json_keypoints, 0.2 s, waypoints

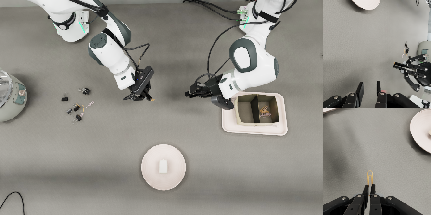R 461 -62 124, 24 40 -88, 87 -50 1, 9. L 467 125 170, 0 -76 -65, 1 -65 76, 27. Camera 835 42 1035, -34 -4 -94, -1 100 -4
{"right": {"points": [431.6, -110.9, 230.2, 448.1, -55.4, 124.2, 472.9, -69.5, 124.5]}, "left": {"points": [467.6, 216.2, 247.2, 467.5, 109.5, 187.5, 467.1, 139.7, 151.8]}}

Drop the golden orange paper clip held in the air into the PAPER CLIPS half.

{"right": {"points": [450.5, -89.0, 230.9, 459.2, -26.2, 128.6, 478.7, -32.1, 128.6]}, "left": {"points": [467.4, 184.6, 242.6, 468.2, 73.8, 191.0, 468.4, 100.6, 153.9]}}
